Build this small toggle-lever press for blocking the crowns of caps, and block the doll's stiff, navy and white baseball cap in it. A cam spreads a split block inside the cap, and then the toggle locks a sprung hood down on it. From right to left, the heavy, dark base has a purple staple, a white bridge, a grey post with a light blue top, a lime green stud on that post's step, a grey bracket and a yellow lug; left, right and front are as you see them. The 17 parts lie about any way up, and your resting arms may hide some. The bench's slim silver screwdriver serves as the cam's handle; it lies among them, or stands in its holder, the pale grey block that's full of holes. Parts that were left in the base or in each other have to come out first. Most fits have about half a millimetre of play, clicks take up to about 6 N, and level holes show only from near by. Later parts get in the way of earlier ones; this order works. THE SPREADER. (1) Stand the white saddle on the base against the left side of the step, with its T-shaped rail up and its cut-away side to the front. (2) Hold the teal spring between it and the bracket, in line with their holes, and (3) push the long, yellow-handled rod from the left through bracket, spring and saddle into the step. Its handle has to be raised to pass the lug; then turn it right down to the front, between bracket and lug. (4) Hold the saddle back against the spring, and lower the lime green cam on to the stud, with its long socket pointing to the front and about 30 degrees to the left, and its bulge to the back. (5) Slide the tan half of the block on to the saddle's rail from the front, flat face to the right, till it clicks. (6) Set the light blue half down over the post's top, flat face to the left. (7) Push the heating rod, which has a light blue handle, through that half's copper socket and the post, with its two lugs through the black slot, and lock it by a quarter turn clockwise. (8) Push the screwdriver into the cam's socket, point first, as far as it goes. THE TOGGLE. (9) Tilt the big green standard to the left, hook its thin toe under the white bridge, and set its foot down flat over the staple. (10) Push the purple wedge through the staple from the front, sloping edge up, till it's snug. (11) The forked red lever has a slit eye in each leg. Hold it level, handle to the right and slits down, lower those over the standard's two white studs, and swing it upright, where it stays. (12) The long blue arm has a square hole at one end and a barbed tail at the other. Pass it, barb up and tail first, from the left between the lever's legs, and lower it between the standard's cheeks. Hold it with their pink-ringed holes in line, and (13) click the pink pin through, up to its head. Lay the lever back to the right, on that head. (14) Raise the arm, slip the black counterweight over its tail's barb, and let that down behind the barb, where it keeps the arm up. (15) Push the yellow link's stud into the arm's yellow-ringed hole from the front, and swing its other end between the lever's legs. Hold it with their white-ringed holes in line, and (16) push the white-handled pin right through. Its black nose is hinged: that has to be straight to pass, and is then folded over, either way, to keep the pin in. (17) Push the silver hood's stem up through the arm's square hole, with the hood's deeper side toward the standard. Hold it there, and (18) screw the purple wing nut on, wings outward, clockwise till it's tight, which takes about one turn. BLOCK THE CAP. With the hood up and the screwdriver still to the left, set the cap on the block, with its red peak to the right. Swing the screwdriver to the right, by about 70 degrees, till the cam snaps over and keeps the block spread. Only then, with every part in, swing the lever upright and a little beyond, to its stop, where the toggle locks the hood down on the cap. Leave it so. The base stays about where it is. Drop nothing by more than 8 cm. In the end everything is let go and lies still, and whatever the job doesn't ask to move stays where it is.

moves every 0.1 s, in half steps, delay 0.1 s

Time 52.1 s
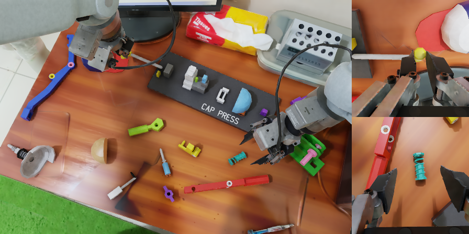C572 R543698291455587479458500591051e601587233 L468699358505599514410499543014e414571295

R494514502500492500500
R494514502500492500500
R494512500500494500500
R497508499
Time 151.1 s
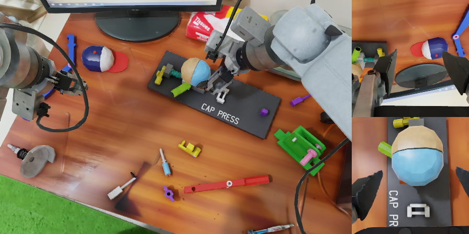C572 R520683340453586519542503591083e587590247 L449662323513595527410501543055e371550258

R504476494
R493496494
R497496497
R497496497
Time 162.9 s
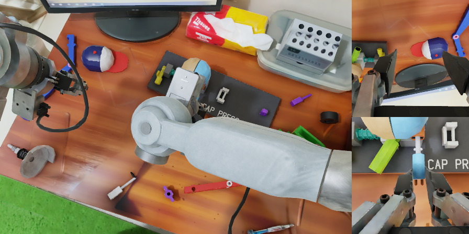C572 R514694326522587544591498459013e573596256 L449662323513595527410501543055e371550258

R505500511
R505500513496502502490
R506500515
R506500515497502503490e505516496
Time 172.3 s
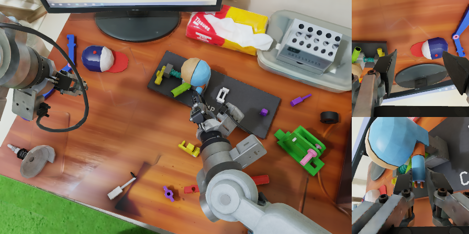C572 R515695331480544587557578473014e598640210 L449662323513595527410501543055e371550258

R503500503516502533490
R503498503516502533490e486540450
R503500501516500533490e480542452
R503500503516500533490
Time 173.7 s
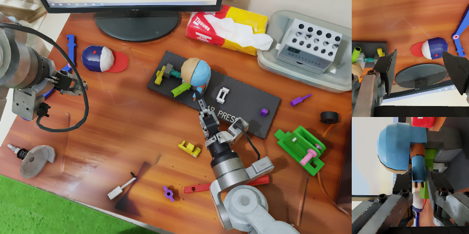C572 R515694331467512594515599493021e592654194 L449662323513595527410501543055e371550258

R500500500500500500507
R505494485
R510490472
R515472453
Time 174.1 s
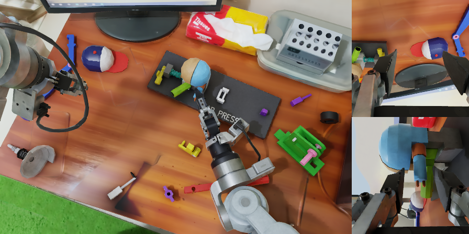C572 R516693329467512594515599493033e594652192 L449662323513595527410501543055e371550258

R518452443
R508462462
R500482485
R498498496
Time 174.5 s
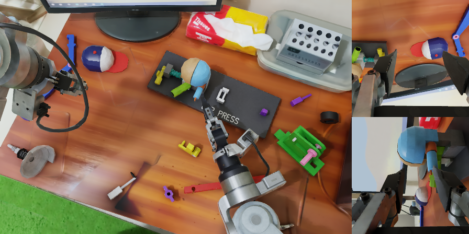C572 R518687322467512594515599493033e598649186 L449662323513595527410501543055e371550258

hold
hold
R508498482490502497517 L471500508
R512492467480502498517 L443500515
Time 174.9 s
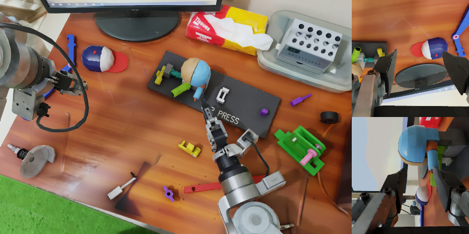C572 R519688321468515594515598489037e600647186 L447662323513595527410500544055e370551257

R510480461477502496513 L428500521
R504478479488500498500 L459500515e494484474
R502484478488500498500 L457500516e504468477
R510498468481502497500 L437496519
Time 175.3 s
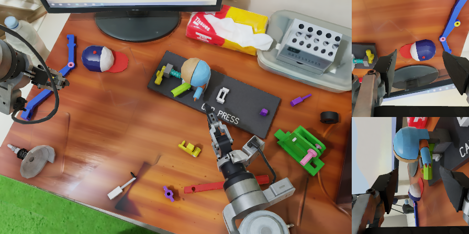C572 R521687315470529591517595476049e604642183 L437662327514595527410500544055e365554251

R511490463479502496500 L424500520
R504488479488500498500 L458500513e499486481
R509488468484502498500e510484483 L485500506e523458497
R519500447470504495500e516476476 L496498502
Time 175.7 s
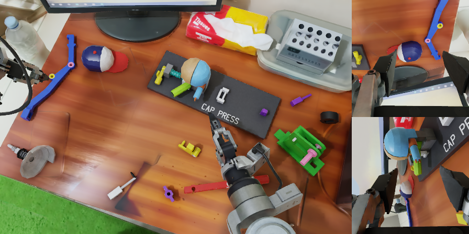C572 R523687309472540587519592464049e607637181 L428662329514595527410501543055e363553247

R522496433467504494500
R522494433469504493500 Le530458505
R512492461481502497500 Le541444505
R511492463482500499500 L496502500
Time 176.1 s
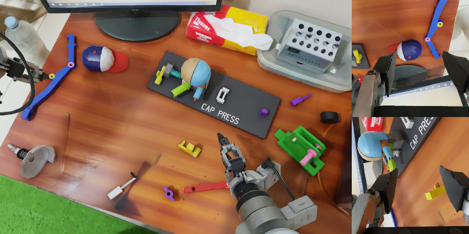C572 R528688296476560576521580443049e611631177 L428662330513595528410500543055e368545248

R522504443472502496500 L499504498
R517498458481502495500e505490485 Le544448506
R516498459482502494500e501496487 Le558434509
R520506442474504495500 L494500500
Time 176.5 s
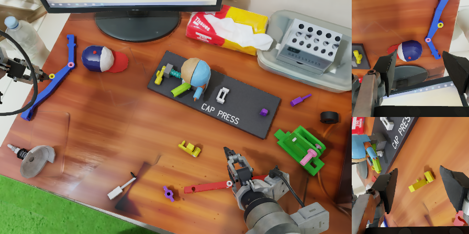C572 R532689287479572566522570431049e613628175 L428662329514595527410501543055e372541248

R516502455480502498500
R517498458481502497500 Le546458507
R524506443474504494500 Le555448508
R518502460481502495500e498502496
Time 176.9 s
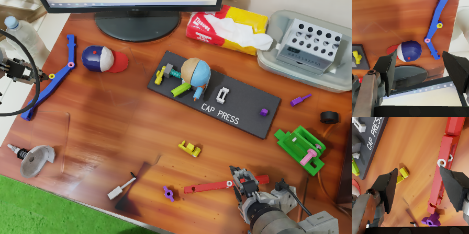C572 R536692274484585550521553418049e614626174 L427662329513595527410500543055e378535249

R516502461479502496500e495510498
R520510444470504495500 Le539470506
R513506462481504497500 Le546464507
R514504466481504497500
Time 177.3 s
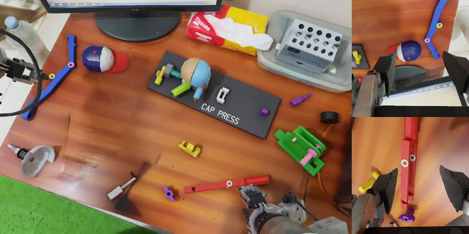C572 R540693265487592536521538410049e614625175 L427662329513595527410500543055e382531250

R521512446472504494500
R515508468481502497500
R513510473481502497500 Le535476505
R514512466477502496500 Le536476505
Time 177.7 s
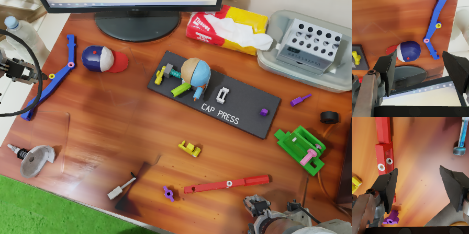C572 R543695256490597520520522405049e614625178 L428662329514595527410501543055e385529250

R512510471479502496500
R512512478483502496500
R509512481488502496500
R508512484490502497500 Le523486504
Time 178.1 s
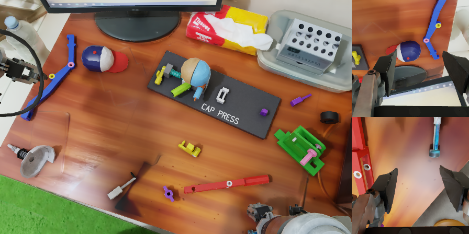C572 R545697250493599507519509402049e614625181 L427662329513595527410500543055e389527251

R505510487491502499500 Le528484504
R506508489493502499500e505486513
R504506490493500499500e507482512
R509506490493500499500
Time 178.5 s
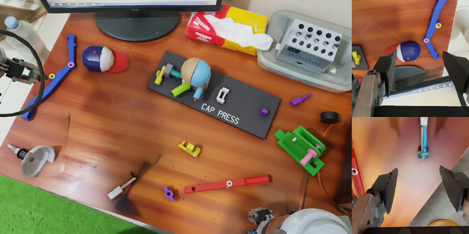C572 R546699247494600502518503402049e614624182 L427662329513595527410500543055e391525251

R509508490493502499500
R506506493
R504502498 Le516490502
Re503492507 Le516492502
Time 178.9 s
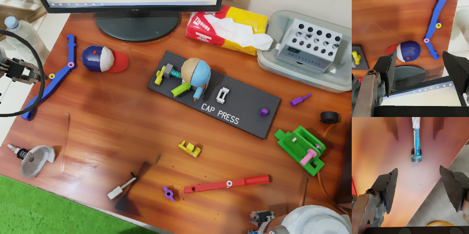C572 R547700246494600499518500402049e614623183 L427662329514595527410501543055e391525251

Re503492507
hold
hold
hold
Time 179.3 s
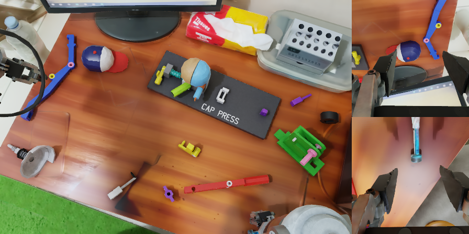C572 R547700246494600499518500402049e615623183 L427662329513595527410501543055e393524252

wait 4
R500516500
R500530500
R498534496
R497526497
R497522497
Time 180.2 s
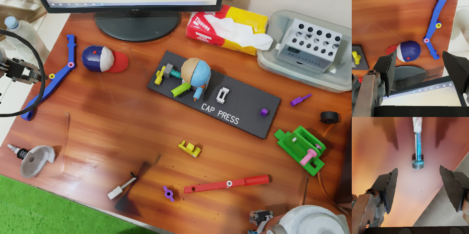C572 R547705246494600499517500401049e614624183 L427662329513595527410500543055e393524252

R497518497
R497516497
R497514499
R497516497
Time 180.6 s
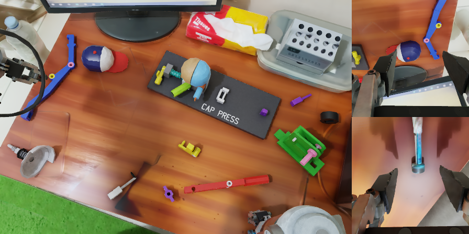C572 R547708246494600499517500401049e614625183 L427662329513595527410500543055e393524252

R497516497
R497510497
R497504499
hold
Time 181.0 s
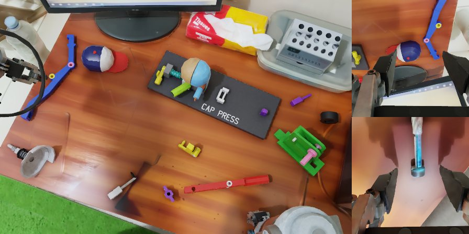C572 R547710246495600499517500401049e614625183 L427662329513595527410500543055e393524252

R496500500
hold
R499500498498500501460
R499500498498500501460
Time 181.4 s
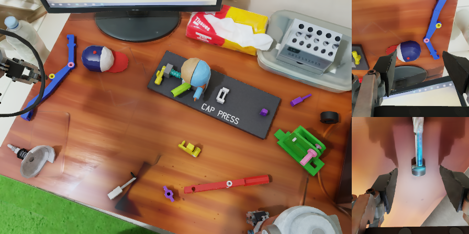C572 R547710246494600499517500402041e614626183 L427662329513595527410500543055e393524252

R500500500500500500460
R498500501500500500478
R500500500500500500484
R500500500500500500484
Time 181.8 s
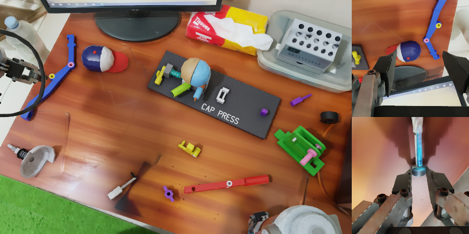C572 R547710246494600498517499402016e614625183 L427662329513595527410500543055e393524252

R500500500500500500484
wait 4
R502480506
R502460510
R503448518
R505448517
R505466511
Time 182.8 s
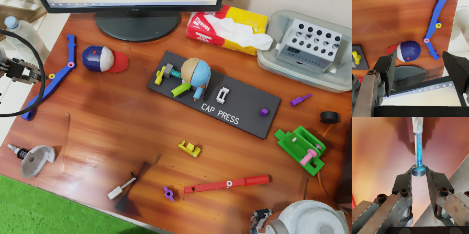C572 R547702247494600498518499402016e614624185 L427662329513595527410501543055e393524252

R503486507
hold
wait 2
R469476526505494502490
R439454551512490502490
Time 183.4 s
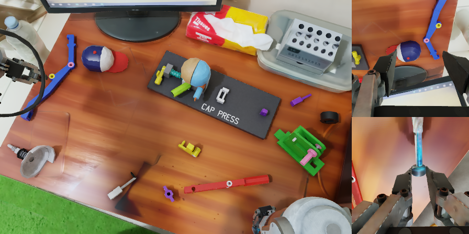C572 R546699250494600499518500402016e614623189 L427662329513595527410501543055e393524252

R430456561513488501490
R440472553512490502490
R446482548510492503490
R469490530506494500490
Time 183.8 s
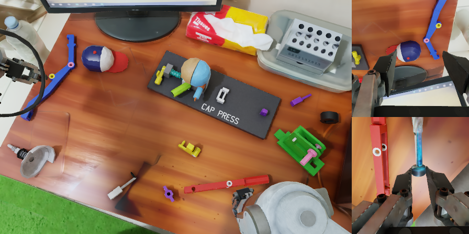C572 R533692261492599507525509404016e611622202 L427662329513595527410501543055e393524252

R468492533506494500490
R457494542506494500490
R443492551507492501490
R466496533504496500490
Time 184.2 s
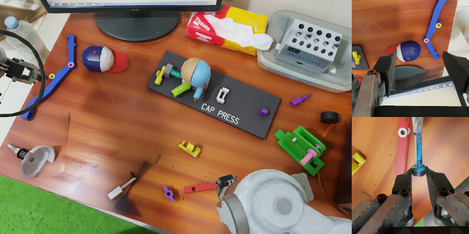C572 R526691267491599510529512405016e608623211 L427662329513595527410501543055e393524252

R468498533506496500490
R457498543509494501490
R443496551510492503490
R466498533
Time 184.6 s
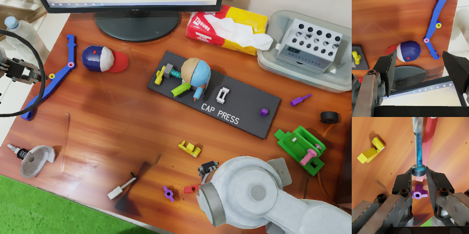C572 R516690276490598516533518407016e602625220 L427662329513595527410501543055e393524252

R466500533504496500490
R455502544506496500490
R444500553509494501490
R466500533504496500490
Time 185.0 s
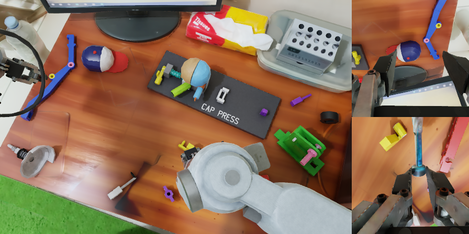C572 R509689283489598519535521409016e596626227 L427662329513595527410501543055e393524252

R469502534504496500490
R455504544506494500490e466498538
R444504553509492501490e457500543
R466502533504496500490
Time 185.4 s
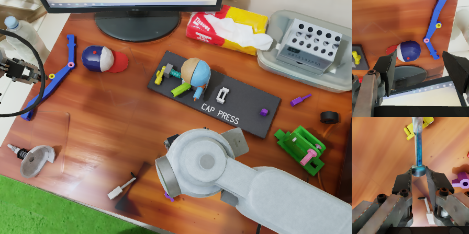C572 R499690292487596523539526412016e589627235 L427662329513595527410501543055e393524252

R470504532504496500490
R457506543508494499490
R444508553509492501490
R466506533504496500490
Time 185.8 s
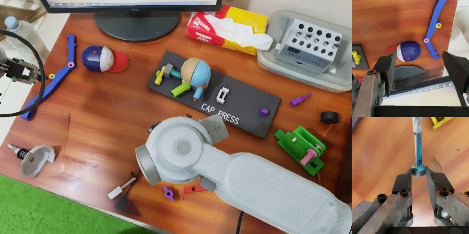C572 R492690298486596526542530414016e583628240 L427662329513595527410501543055e393524252

R471512534506496500490
R459518543509492501490
R449522545509492501490
R469518530504496500490
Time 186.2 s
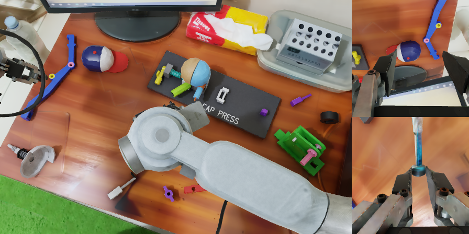C572 R483693308484594531546535418016e576629244 L427662329513595527410501543055e393524252

R477520522504496500490
R479522522
R477524518503496501490
R481518517
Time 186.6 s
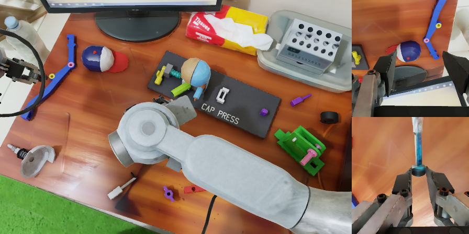C572 R479696312483593533547538420016e571631246 L427662329513595527410501543055e393524252

R488516513502498499490
R487512512
R490512508502498499490
R490510508
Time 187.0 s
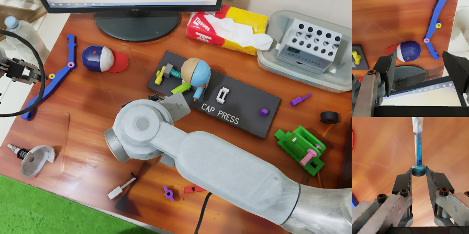C572 R477698314483592534548538421016e569632246 L427662329513595527410501543055e393524252

R490512506503498501490
R489510509
R493510503
R496504502
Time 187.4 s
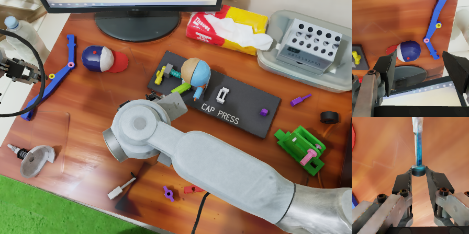C572 R475700316482592535549539422016e568633246 L427662329513595527410501543055e393524252

hold
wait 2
R501504502
R502506504499498503490
R503506503497500503490
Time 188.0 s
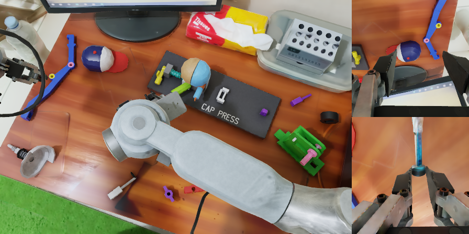C572 R475700316481592535549540423016e568633246 L427662329513595527410501543055e393524252

R508506503495500504490
R509504505
R515502509
R512500508
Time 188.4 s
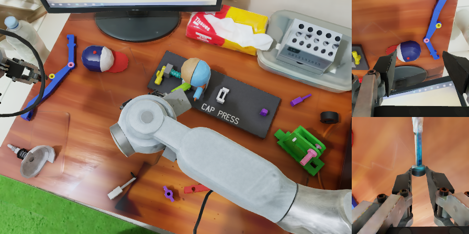C572 R476701317480592533549539422016e569634245 L427662329513595527410501543055e393524252

R513500510
R518498512
R524498516
R527496519e510504492
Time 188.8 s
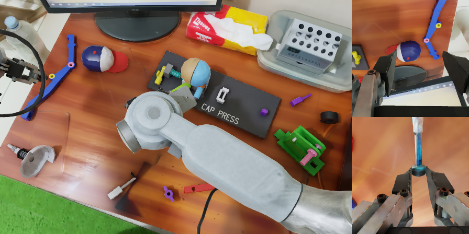C572 R479702318479592533549539422016e570634245 L427662329513595527410501543055e393524252

R527496519e508504493
R517500510
R515500509
R513500510
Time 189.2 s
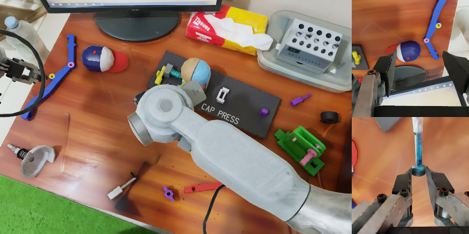C572 R483701321479592533549539422016e572634244 L427662329513595527410501543055e393524252

R517500510
R512498508
R512498508
R513498510
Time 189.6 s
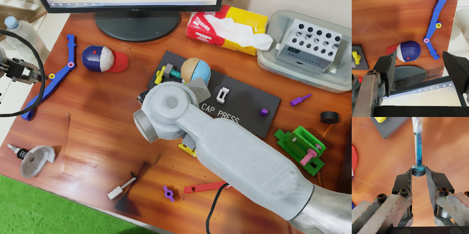C572 R485701322479592533549539422016e573634243 L427662329513595527410501543055e393524252

R516498513
R515498511
R509496507
R504498505
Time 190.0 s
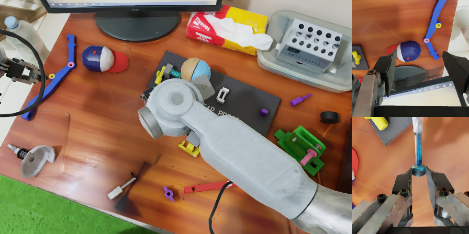C572 R487701323479592533549539422016e573633243 L427662329513595527410501543055e393524252

R503498503
R503498503
R503498503
R503498503
R503498503
R503498503
R503498503
R503498503
R503500503
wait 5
R500500500500500500520
R497502499500500500520
R497502499500500500517
R487502488498498501507
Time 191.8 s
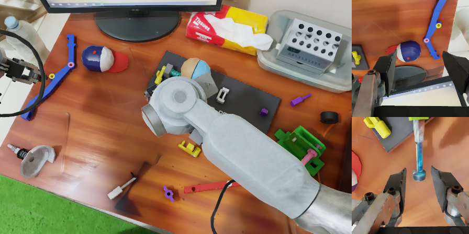C572 R489701325480592534548539422033e574633243 L427662329513595527410501543055e393524252

R487492484
R490482480
R496458476
R504442472
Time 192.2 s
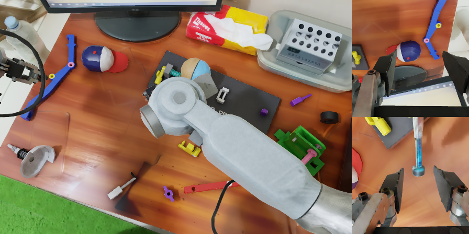C572 R489698323481592533548539421035e575632243 L427662329513595527410501543055e393524252

R496458480
R490486487
R491502489
R492504490
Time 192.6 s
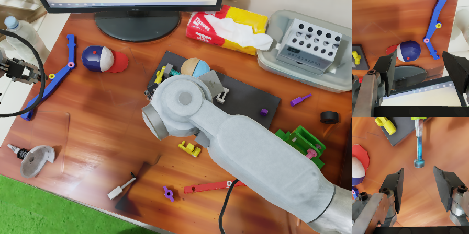C572 R490691322480592534548539422035e577630243 L427662329513595527410501543055e393524252

R492504490
R493502492
R495502493
R496502495
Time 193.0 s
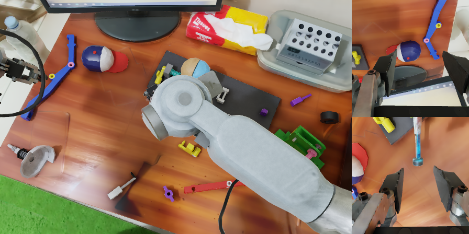C572 R489692321480592533549539422035e577630243 L427662329513595527410501543055e393524252

hold
hold
hold
hold
R526486494503486497519
